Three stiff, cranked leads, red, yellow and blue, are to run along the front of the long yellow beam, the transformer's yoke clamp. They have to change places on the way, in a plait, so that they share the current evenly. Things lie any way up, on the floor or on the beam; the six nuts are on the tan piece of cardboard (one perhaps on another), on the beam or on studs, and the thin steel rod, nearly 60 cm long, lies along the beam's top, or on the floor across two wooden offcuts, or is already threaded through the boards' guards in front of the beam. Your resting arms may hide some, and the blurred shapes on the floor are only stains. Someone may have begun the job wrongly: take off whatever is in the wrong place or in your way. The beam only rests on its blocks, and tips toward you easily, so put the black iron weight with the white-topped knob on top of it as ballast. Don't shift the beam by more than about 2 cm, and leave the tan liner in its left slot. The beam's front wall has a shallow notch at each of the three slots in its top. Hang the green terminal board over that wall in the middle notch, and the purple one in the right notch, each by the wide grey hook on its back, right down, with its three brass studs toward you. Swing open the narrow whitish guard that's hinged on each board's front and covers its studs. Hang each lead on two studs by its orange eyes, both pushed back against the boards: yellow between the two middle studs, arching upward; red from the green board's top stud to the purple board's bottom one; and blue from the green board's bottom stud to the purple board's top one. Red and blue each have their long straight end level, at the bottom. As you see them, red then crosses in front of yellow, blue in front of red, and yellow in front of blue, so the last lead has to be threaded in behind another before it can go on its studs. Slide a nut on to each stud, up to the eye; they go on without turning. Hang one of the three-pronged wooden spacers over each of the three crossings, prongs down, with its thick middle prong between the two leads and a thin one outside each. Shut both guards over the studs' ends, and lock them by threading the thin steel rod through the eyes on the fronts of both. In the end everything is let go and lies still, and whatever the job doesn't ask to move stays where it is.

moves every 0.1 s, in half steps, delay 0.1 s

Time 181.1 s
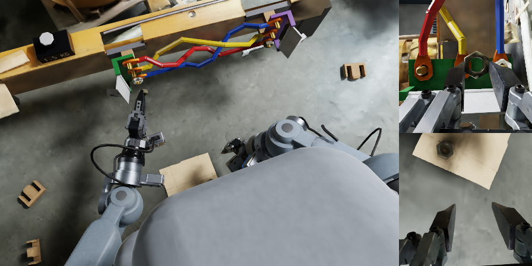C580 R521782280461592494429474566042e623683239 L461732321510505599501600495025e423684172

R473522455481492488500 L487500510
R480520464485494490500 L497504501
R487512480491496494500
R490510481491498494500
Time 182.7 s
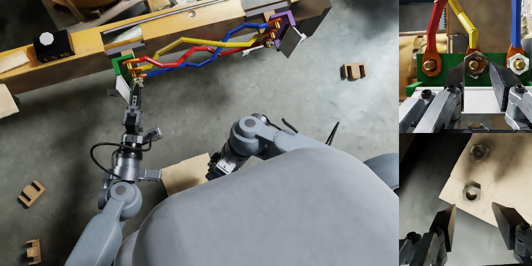C580 R513789265476593471422500562042e608694248 L459731323509500600500600500025e425686174

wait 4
L494498510
L489498522
L490496526
L488496523
L489498522
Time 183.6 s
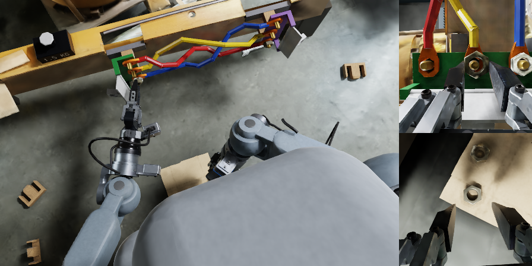C580 R513790265476593471422500562042e608694249 L458731327509500600500600500025e425687176

L490498520
L493498517
L494498515
L494498515
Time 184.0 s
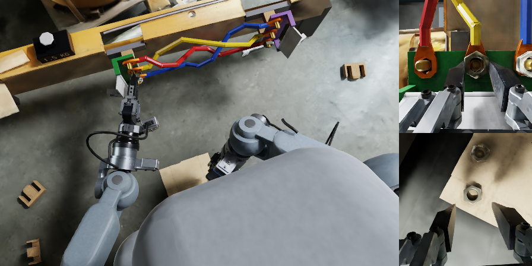C580 R513790265476593471422500562042e608694249 L457730330509500600500600500025e425688179

L492500514
L493500512
L495500507
L497498503
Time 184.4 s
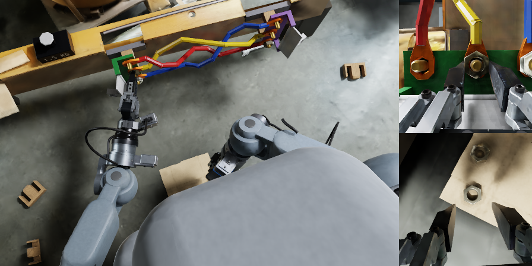C580 R513790265476593471422500562042e608694249 L456730332509500600500600500025e425689180

L497498503
L497498503
L497498503
L497498503
L497498503
L497498503
L497498503
L497498503
L497498503
L497498503
L497498503
R495516496 L497498503500500500514
R492530493500502500500 L497498503500500500512
R488538487 L497498503500500500511
R489540485
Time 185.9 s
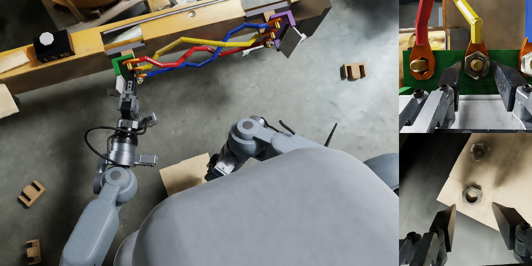C580 R512793264476593471422499563042e607695248 L456730333509500600500600500034e425689180

R490534487 L499500482
R495524491 L498502467
R495516496e497502507 L500502461
R497508497e501500507 L500500468
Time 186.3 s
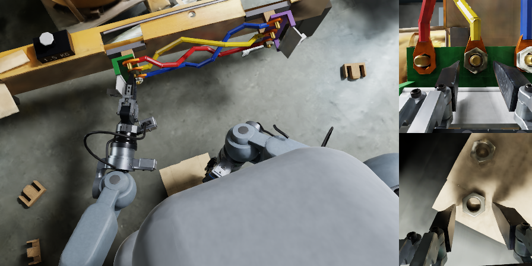C580 R511799262476593471422500563042e604696247 L456731329509500600500600500036e424688178

L499498476
L497498480
L499498482
L499498482
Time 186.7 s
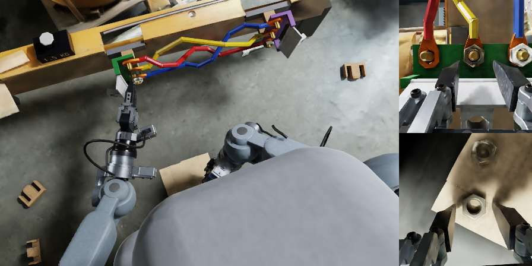C580 R511800262476593471422500563042e604696248 L455731324509500600500600500036e423686175

L498498484
L498498484
L498498488
L499498493
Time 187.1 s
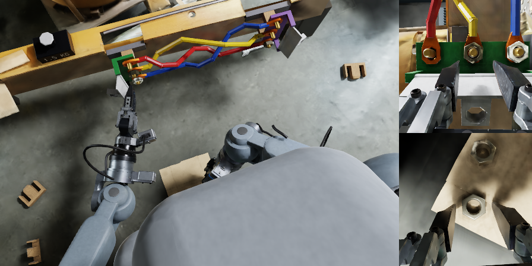C580 R511800262476593471422500563042e604696248 L455731321509500600500600500036e423684173

hold
hold
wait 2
R500500500500500500460
R500500500500500500460
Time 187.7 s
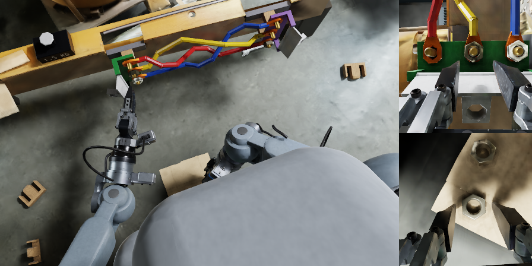C580 R511800262476593471422500563037e604696248 L455730321509500600500600500036e423684172

R500500500500500500469
R500500500500500500476
R500500500500500500476
R500500500500500500476
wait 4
R500470500 L507516483488504502506
R500440500 L514532465478508502506
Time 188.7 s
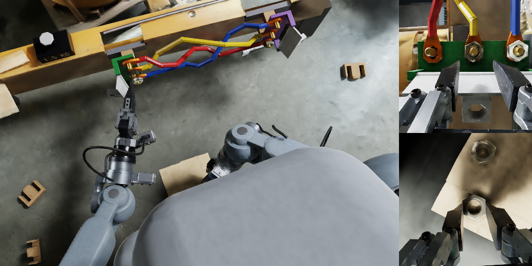C580 R511799262476593471422500563025e605696248 L455731320509501600500600499037e422683172

R496450500 L514522471483506500505
R502458522510502508490 L519522469481506499500
R516454541518504509490 L521536459472510500500
R516462535515502506490 L516526465478508500500
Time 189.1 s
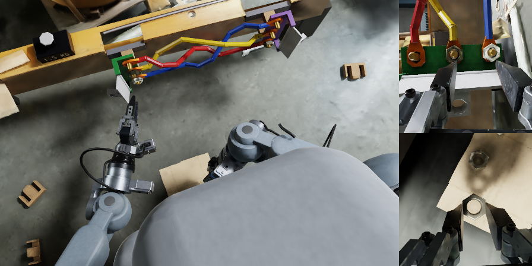C580 R512790264474593475423496563025e610693248 L457737314513517598499599483042e417678169

R513466538516502509490e542470502 L519524464481508499500
R520464551523504513490 L522536457474510500500
R522472541518504509490 L519530464478508500500
R519470538518504509490 L521524465479508498500
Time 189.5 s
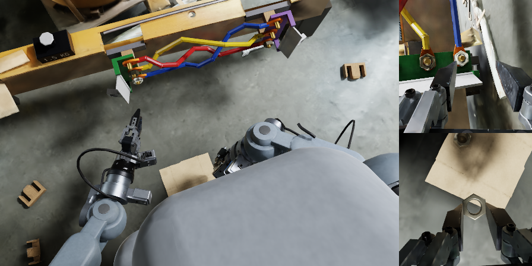C580 R516784273467594487425482564025e619686248 L459743306518532593497595468042e412671167

R518464551523504512490 L522536455472510500500
R520472541519502507490 L519526464478508500500
R518470540516502509490 L520524467479508498500
R522464552522504511490 L522536455472510500500
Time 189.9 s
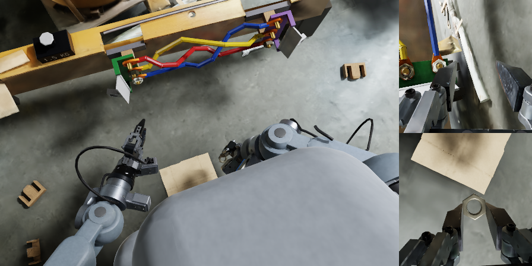C580 R519778281461592500428469562025e627679246 L462749299523547586495588453042e408667167

R521472543519504507490 L516526465480508501500
R520472536518504509490 L517522468481508499500
R523464550523504512490 L520536456472510500500
R522472541517502507490 L515524467480508501500
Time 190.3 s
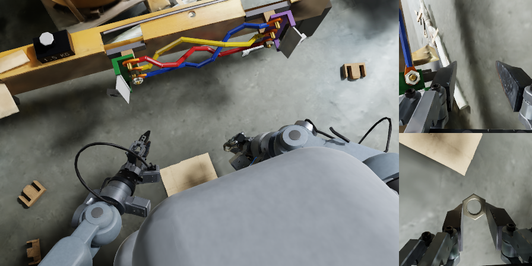C580 R523772290454588515433455559025e633672245 L465756291527561575492579439042e405664168

R521472539516504509490 L517522468480508501500
R523464550523504512490 L520536456472510500500
R524474538517502507490 L517524468478508500500
R521474539517504507490 L515524469480508501500
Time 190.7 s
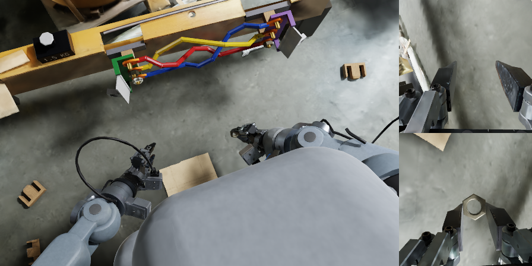C580 R527766299449582527437443554025e639664244 L468762284531572562488568427042e403663170

R522464552523504512490 L517534457474510500500
R521474539519502507490 L513526467480508501500
R526476538517504507490 L515526469478506500500
R525466551522506511490 L518536455472508500500
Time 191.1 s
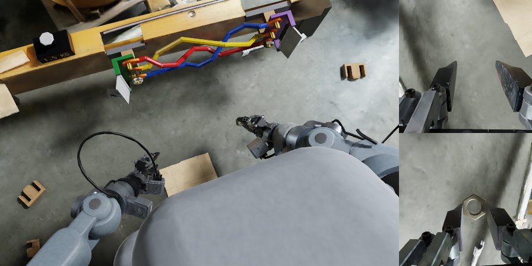C580 R531760307445574539443433547025e642658244 L470767276533581548484555418042e403665172

R524476542517504507490 L515526469481508499500
R525478540517502507490 L511530468480508501500
R527468552523504512490 L515538457471510501500
R525476540519504507490 L513528468478506500500
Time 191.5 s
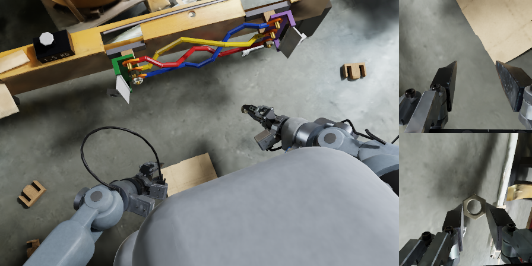C580 R535754316441563550450423538025e644654243 L473773268535588532479541411042e404668175

R527478539517504507490 L512528470480506501500
R527466552522504509490 L514538454472510500500
R524478542517502505490 L513530467478508500500
R524478542517504507490 L507530471480506501500
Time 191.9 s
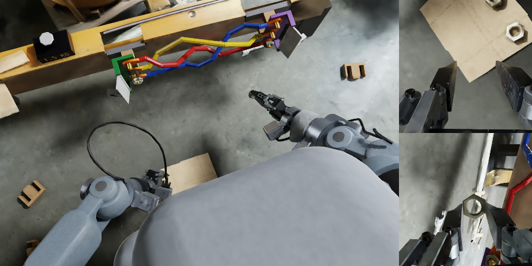C580 R539748325439552559456415528025e645652241 L476779261537592515475525407042e406673179

R527466552523504512490 L513536456474510500500
R522476541519504507490 L512530466478508500500
R525480540517504507490 L511530468478506502500
R525466551522504511490 L513536456471510501500
